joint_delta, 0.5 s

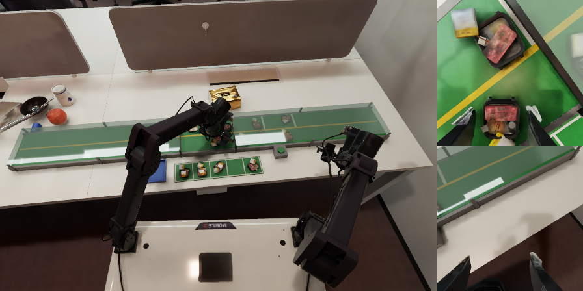R joints -35 51 48 -46 -7 -6, 225 -434 167, 57 -28 -77, -44 -90 0, 57. L joints -40 127 109 -53 -4 -4, 393 -19 45, 24 -17 -96, -58 -82 0, 55. Camera -166 0 866, 54 -2 -84, -3 -100 1

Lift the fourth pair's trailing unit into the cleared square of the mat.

R500500500500500500501 L530491551433498488501
